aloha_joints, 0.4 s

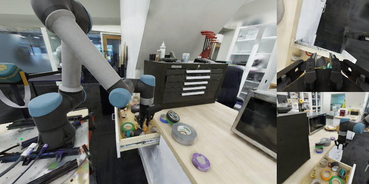R joints -213 -75 127 -141 -90 51, 452 -130 64, -1 1 -100, -99 -10 1, 34. Camera 194 -533 462, 43 83 -36, 89 -45 2
[-3.710, -1.316, 2.210, -2.460, -1.570, 0.897, 0.40]

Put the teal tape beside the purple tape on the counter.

[-3.511, -1.364, 2.391, -2.599, -1.569, 1.469, 0.40]
